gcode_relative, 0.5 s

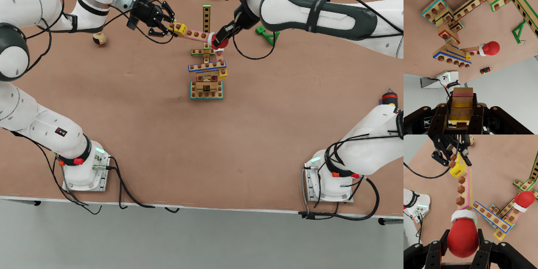R 319 -34 403, -3 55 -84, 71 -58 -40, 50. L 409 130 347, -22 -85 -48, 88 -38 29, 32. Camera -307 -3 1138, 36 2 -93, 5 -100 -1

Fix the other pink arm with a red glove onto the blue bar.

T1 G91 G1 X5.2 Y9.4 Z-3.0 A0.0 B0.0 C0.0 S9.9
T2 G91 G1 X-0.1 Y-0.6 Z-1.3 A0.1 B0.1 C-0.1 S0.0
